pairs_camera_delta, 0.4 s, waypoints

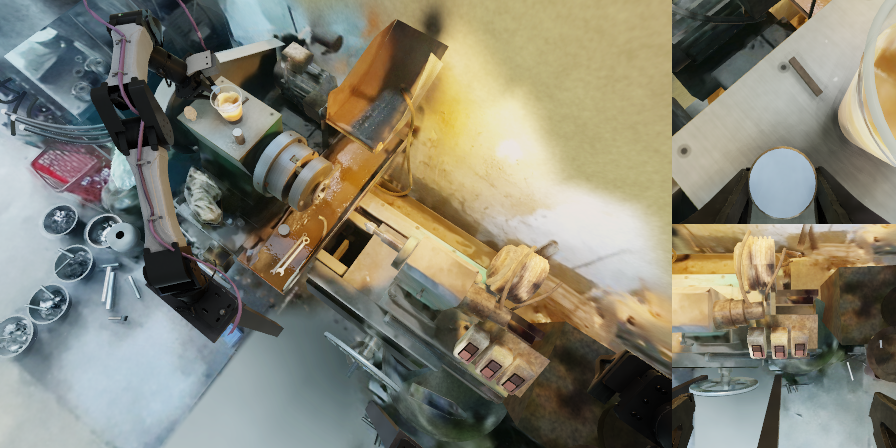R 390 210 463, 28 -4 96, 80 57 -21, 90. L -328 -353 958, 57 19 80, 19 92 -35, 30. Camera 819, 0 -35 -94

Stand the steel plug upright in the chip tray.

L: position x=-32 y=-6 z=-65 rotation rx=+2.3 ry=-4.0 rz=-9.9 grip=-30
